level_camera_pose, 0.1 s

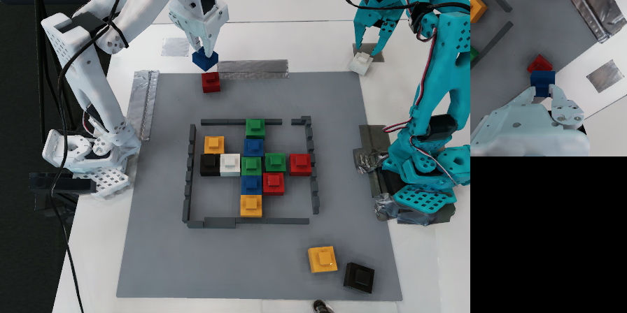R -67 374 378, 6 100 6, -75 0 67, 15. L 234 418 410, 3 100 0, -87 2 50, 21. Camera 463, -2 91 42, 100 2 0
R483593345506600506425500567015 L558604353503600500413502550021

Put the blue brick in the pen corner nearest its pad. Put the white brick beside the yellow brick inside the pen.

R483593345506600506425500566000 L559607352503600500414503551023
